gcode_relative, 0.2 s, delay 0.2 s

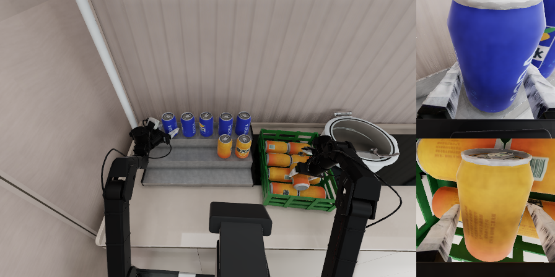R 404 -332 105, 13 24 -96, -1 -97 -24, 85. L 584 264 210, 85 -52 -7, -53 -85 0, 66. Camera -46 46 843, 66 4 -75, 6 -100 -1

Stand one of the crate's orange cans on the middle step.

T1 G91 G1 X-1.1 Y0.5 Z-0.3 A0.1 B0.3 C0.2 S25.5
T2 G91 G1 X-0.4 Y0.1 Z0.3 A0.0 B0.0 C0.0 S24.8
